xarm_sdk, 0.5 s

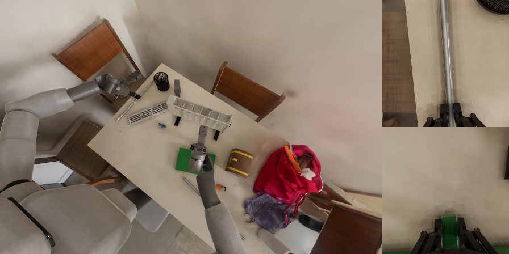R 479 -128 22, 37 16 -92, 41 -91 1, 20. L 517 378 11, 32 0 -95, -1 -100 0, 8. Camera 353 -161 871, 22 16 -96, 58 -81 0
right.set_servo_cartesian([479.3, -127.8, 21.7, 179.6, -23.8, 24.6])
right.set_gripper_position(235)
left.set_servo_cartesian([517.4, 378.0, 11.5, 179.9, -18.8, -0.5])
left.set_gripper_position(99)

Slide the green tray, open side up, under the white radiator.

right.set_servo_cartesian([482.7, -121.2, 53.1, 180.0, -33.2, 23.4])
right.set_gripper_position(151)
left.set_servo_cartesian([515.2, 378.3, 8.5, 180.0, -18.3, -0.6])
left.set_gripper_position(0)
